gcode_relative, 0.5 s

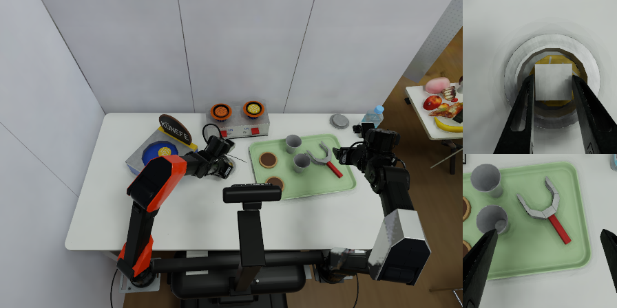R 300 -351 228, 76 -1 -65, -1 -100 0, 86. L 362 46 23, 45 -34 -82, -61 -79 -1, 32. Camera -169 40 955, 53 -2 -85, -1 -100 1

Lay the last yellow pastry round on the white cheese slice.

T1 G91 G1 X0.0 Y0.0 Z0.0 A0.0 B0.0 C0.0 S85.5
T2 G91 G1 X-0.8 Y0.5 Z2.4 A-0.1 B-0.1 C0.0 S46.6
